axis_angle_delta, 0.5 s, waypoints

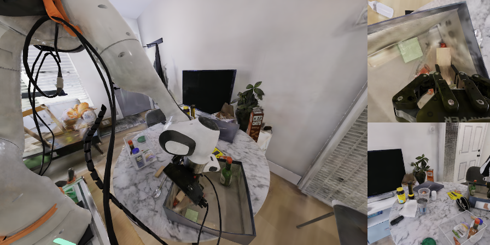R 352 -228 81, -18 21 -96, 4 98 21, 25. Camera 156 -430 567, 66 59 -47, 63 -77 -8

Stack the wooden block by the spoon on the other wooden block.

position: -0.6 1.0 7.9; rotation: -0.44 0.54 0.72 2.7; gripper: 0.0
